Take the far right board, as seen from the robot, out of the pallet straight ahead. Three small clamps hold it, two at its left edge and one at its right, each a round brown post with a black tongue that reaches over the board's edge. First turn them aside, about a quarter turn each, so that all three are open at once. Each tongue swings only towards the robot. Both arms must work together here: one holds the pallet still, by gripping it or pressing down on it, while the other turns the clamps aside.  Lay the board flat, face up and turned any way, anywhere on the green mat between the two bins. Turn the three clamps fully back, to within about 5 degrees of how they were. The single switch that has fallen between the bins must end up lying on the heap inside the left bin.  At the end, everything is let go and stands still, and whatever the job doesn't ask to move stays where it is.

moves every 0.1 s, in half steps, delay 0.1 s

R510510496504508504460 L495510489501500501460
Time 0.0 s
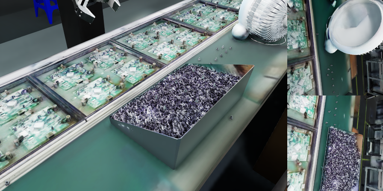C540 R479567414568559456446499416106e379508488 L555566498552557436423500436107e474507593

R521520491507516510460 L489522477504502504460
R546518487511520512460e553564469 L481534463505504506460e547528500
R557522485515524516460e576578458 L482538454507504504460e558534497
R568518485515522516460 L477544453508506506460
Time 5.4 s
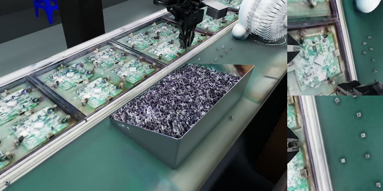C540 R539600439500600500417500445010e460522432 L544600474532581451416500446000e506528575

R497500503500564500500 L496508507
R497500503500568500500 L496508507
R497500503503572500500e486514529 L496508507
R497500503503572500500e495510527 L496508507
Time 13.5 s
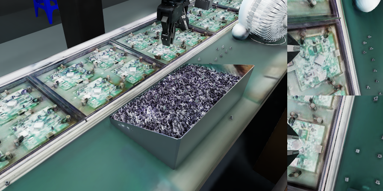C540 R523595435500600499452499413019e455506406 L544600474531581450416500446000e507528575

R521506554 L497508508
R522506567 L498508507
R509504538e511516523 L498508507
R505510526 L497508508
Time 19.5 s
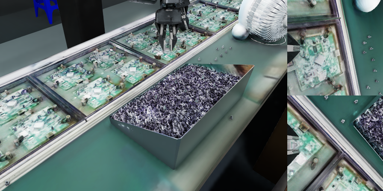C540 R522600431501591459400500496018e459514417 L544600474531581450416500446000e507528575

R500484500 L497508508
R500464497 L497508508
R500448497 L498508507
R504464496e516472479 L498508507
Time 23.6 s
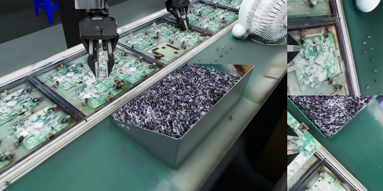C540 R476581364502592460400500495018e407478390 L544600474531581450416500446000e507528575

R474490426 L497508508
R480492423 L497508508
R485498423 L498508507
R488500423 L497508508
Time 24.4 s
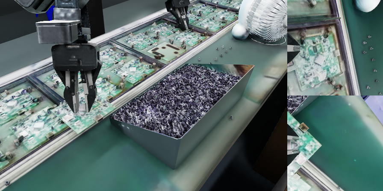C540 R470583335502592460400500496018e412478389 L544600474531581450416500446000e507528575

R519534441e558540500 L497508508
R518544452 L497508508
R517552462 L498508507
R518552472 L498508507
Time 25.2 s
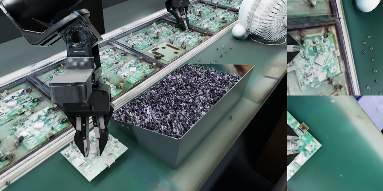C540 R476596320502591459400501496018e433490390 L544600474531581450416500446000e507528575

R496514504 L497508508
R496508504501498501514 L498508507
R496506504501498501508 L498508507
R496504501500500500505 L497508508
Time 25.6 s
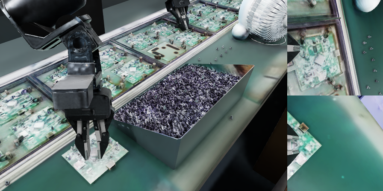C540 R476598320502591460400500496022e435491391 L544600474531581450416500446000e507528575

R496502501 L497508508
R496504504 L498508507
R496502501 L498508507
R497492500 L497508508
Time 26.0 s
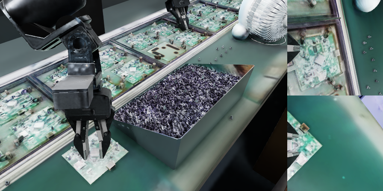C540 R477598320503591460400501495025e435491391 L544600474531581450416500446000e507528575

R497484500 L497508508
R502464496500500500504 L497508508
R503448494 L498508507
R504460493 L498508507
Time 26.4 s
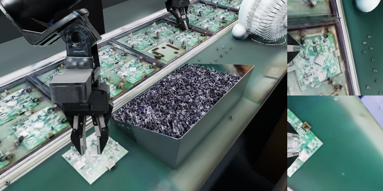C540 R475595321501592460400499496027e432489390 L544600474531581450416500446000e507528575

R503482494 L497508508
R504496499 L497508508
R503496497 L497508508
R503496497 L497508508
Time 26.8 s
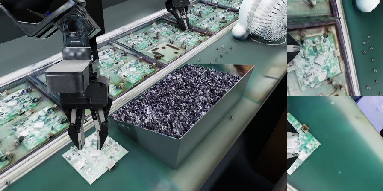C540 R476591320502592460400500495028e429486389 L544600474531581450416500446000e507528575

R503496497 L498508507
L497508508
L497508508
L498508507
L497508508
L497508508
L497508508
L497508508
R473500489497498500500 L498508507
R444500479494496500500 L498508507
R441502478 L497508508
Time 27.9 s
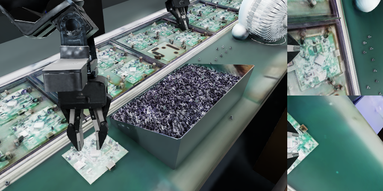C540 R474590319503591458400501494028e428486389 L544600474531581450416500446000e507528575

R440506483496498501500 L497508508
R437506480494496500500 L497508508
R423508476494498503500 L498508507
R426510477494498503500 L497508508
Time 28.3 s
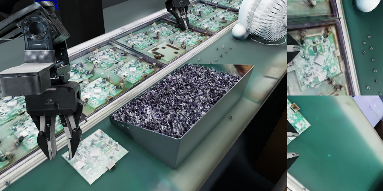C540 R462590314504589455400501492028e421484389 L544600474531581450416500446000e507528575

R427510475494496500500 L497508508
R429510477 L497508508
R448508486497500503500 L497508508
R461508490496498501500e484510507 L497508508
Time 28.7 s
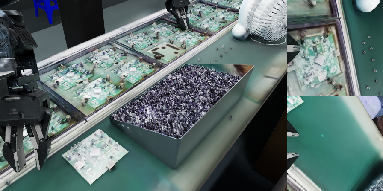C540 R450591309506587451401501489028e417485389 L544600474531581450416500446000e507528575

R465510492 L497508508
R459512492499500501500 L498508507
R466508493 L498508507
R473508495499500501500 L497508508
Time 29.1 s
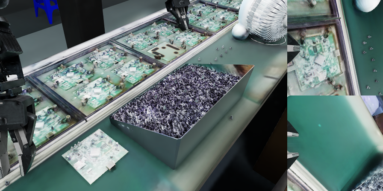C540 R444592306507586449401500488028e415486390 L544600474531581450416500446000e507528575

R476506495 L497508508
R480506497499498501500 L497508508
R483506499 L497508508
R482506498 L498508507
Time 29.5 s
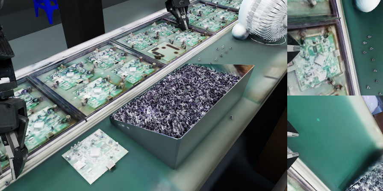C540 R441593305507585448401500487028e415486391 L544600474531581450416500446000e507528575

R479506495497500500500 L497508508
R484506498 L497508508
R490506504 L497508508
R494504503 L497508508
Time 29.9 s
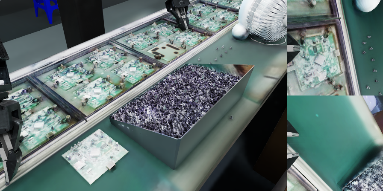C540 R439593304507584447401500487028e414487391 L544600474531581450416500446000e507528575

R496504504 L497508508
R496504504 L498508507
R494504503 L497508508
R496502501 L497508508
L498508507
L497508508
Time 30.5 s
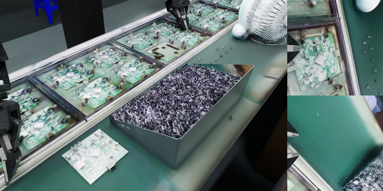C540 R438593304507585447401500487028e415488391 L544600474531581450416500446000e507528575

L497508508
L498508507
L497508508
L497508508
L497508508
R501512499500500500492 L497508508
R503524494500500500492 L498508507
R507530499503500500492 L497508508
R507526502501500501495 L497508508
R504516502500500500494 L497508508
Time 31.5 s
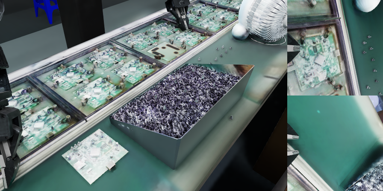C540 R438597303507585448401500487020e419491392 L544600474531581450416500446000e507528575

R506510503 L497508508
R505508506500500500482 L497508508
R507508507501498499484 L497508508
R510508510501498499493 L497508508
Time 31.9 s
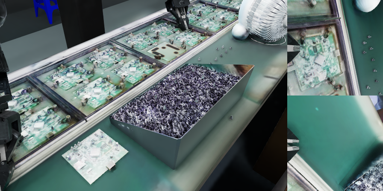C540 R438598303507584447401500487005e421493392 L544600474531581450416500446000e507528575

R507504504 L498508507
R507504504 L497508508
R507504504 L497508508
R507496504 L497508508
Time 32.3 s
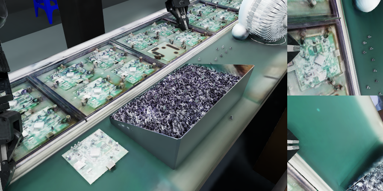C540 R438598303507584447401500487004e420493392 L544600474531581450416500446000e507528575

R507488504 L497508508
R504468502 L497508508
R499446496 L497508508
R496458490 L498508507
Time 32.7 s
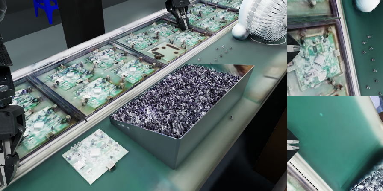C540 R439597305507585448401500486004e418490392 L544600474531581450416500446000e507528575

R502478490 L498508507
R503492494 L497508508
R500492494 L497508508
R499492493 L497508508
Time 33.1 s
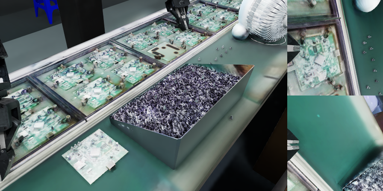C540 R439592305507585448401500486004e414486391 L544600474531581450416500446000e507528575

R499494493 L497508508
R500496494 L497508508
R499496496 L497508508
L497508508
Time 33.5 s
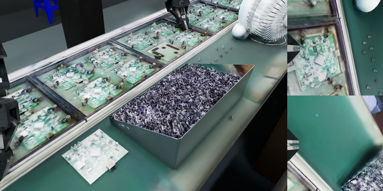C540 R439592304507585447401500486004e413486391 L544600474531581450416500446000e507528575

L497508508
L498508507
L497508508
L497508508
R525492515 L497508508
R550482530503500500496 L497508508
R570482539 L497508508
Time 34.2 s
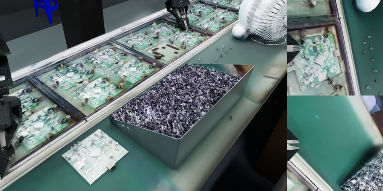C540 R441591306506585447401499487004e412485390 L544600474531581450416500446000e507528575

R567482536 L497508508
R563486537 L497508508
R563486537 L498508507
R565488537 L497508508
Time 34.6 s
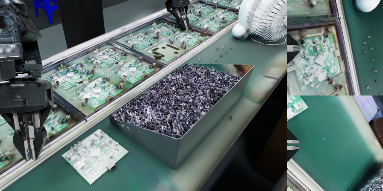C540 R453587313506585448401499487004e411482390 L544600474531581450416500446000e507528575

R564490536 L497508508
R565492537 L498508507
R570492542 L497508508
R570494542e511516503 L497508508
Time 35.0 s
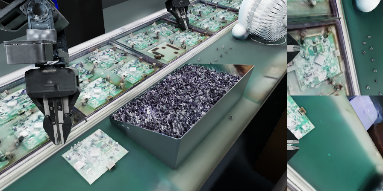C540 R465585320506585448401499487004e412482389 L544600474531581450416500446000e507528575

R570496542504498499496e514520503 L497508508
R564504547 L497508508
R562504546 L497508508
R565504543 L497508508
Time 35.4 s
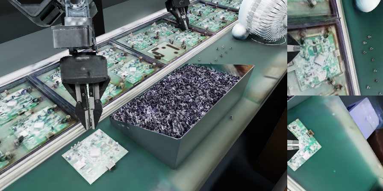C540 R478583327506585448401499487004e415484390 L544600474531581450416500446000e507528575

R567504544 L497508508
R567504544 L498508507
R568506543 L497508508
R570506542 L497508508
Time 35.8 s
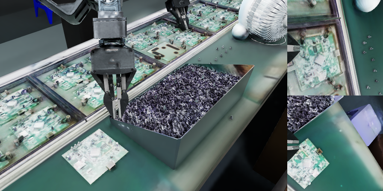C540 R489583334506586449401499487004e421487390 L544600474531581450416500446000e507528575

R567508542504498499496 L498508507
R556512536 L498508507
R544514527e529528514 L497508508
R529514519e518524510 L497508508
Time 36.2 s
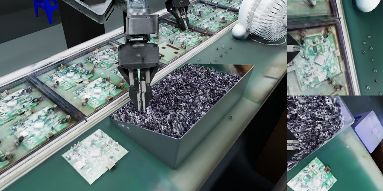C540 R501585341507586449401500486004e428490391 L544600474531581450416500446000e507528575

R512520516 L497508508
R504520510 L497508508
R504514507503500500516 L497508508
R501508507503500500516 L498508507
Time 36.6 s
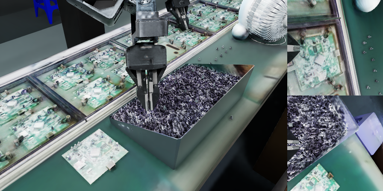C540 R504587342507586450401500487005e431493392 L544600474531581450416500446000e507528575

R501506507501500501513 L497508508
R503504506 L497508508
R503504506 L497508508
R501504504 L497508508
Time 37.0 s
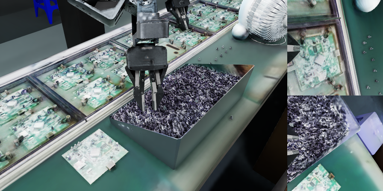C540 R504587343506587450401500487019e432493392 L544600474531581450416500446000e507528575

R501504504 L497508508
R500478503 L497508508
R499452501 L498508507
R503458494 L497508508
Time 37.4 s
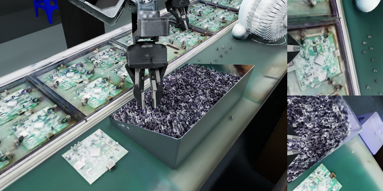C540 R504585344506587451401499487019e431493392 L544600474531581450416500446000e507528575

R504480493 L497508508
L497508508
L497508508
L497508508
L497508508
L497508508
L498508507
L498508507
L497508508
L497508508
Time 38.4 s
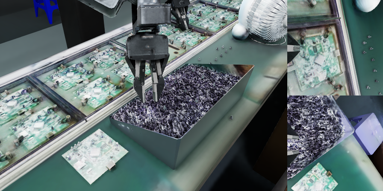C540 R504581343506587451401499487019e429491391 L544600474531581450416500446000e507528575

L498508507
L497508508
R503502527504504499500 L497508508
R506502553507508499500 L498508507
R511508572508508500500 L498508507
R512510577510508502500 L497508508
R518512577511508500500 L497508508
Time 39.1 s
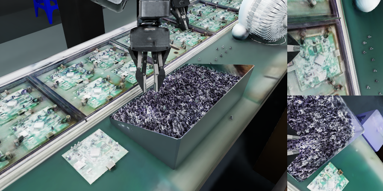C540 R505581353503589454400500493019e429492392 L544600474531581450416500446000e507528575

R519512576510508499500 L497508508
R520512577510508499500 L497508508
R522512578511506500500 L497508508
R523512577508506500500 L498508507
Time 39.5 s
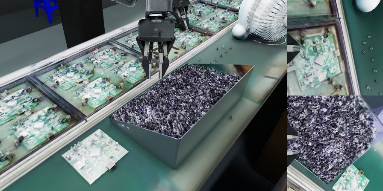C540 R509582367500592460400500500019e431496394 L544600474531581450416500446000e507528575

R525514576508508500500e519534523 L497508508
R525514579510508499500e521534522 L497508508
R525516579511508498500 L497508508
R526516577510508499500 L497508508
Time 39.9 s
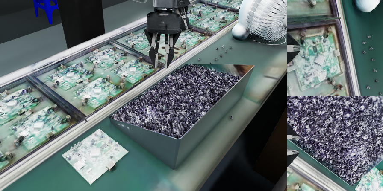C540 R513584381498594465400500507019e435501397 L544600474531581450416500446000e507528575

R525514576508508500500 L497508508
R527514576510506499500 L497508508
R527516576510508499500 L497508508
R526516574510508499500 L497508508
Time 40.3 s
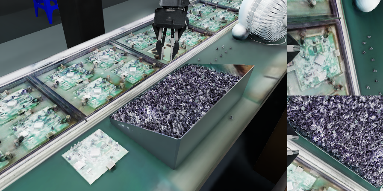C540 R518586393496595471401500512019e440505401 L544600474531581450416500446000e507528575

R528516573510508499500 L497508508
R528516570510510499500e542512524 L497508508
R529516572509510497500e543508523 L497508508
R533512565507508496500 L498508507
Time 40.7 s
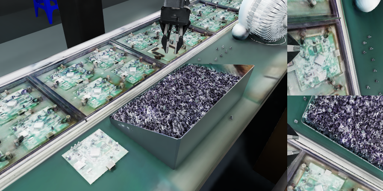C540 R523589409495598479402500521019e448510407 L544600474531581450416500446000e507528575

R533512567509508497500 L497508508
R530516570510510499500 L497508508
R530518573511512498500 L497508508
R529516566513512496500 L497508508
